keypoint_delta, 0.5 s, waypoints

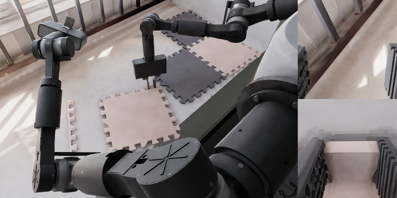R 14 812 756, 7 97 -22, 96 -1 28, 25. L -289 527 790, 6 38 92, 94 30 -18, 39. Camera 832, 0 77 64, 100 0 0

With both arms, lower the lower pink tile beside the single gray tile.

R500474500522501509475501495 L500500500504501499496499501
